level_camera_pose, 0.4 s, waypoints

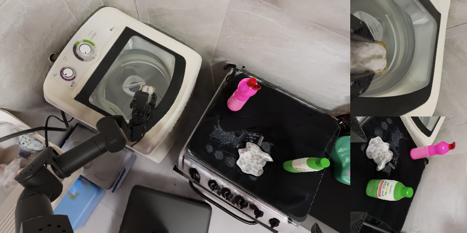R 452 653 -111, -6 57 82, 100 -1 8, 108. L -132 906 375, 9 55 83, 97 13 -19, 55. Camera 899, 0 96 28, 100 0 0
R613663222494557582600499508108 L467726344509555583597513481055

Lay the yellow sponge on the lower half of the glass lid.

L467728344509555583597513481040
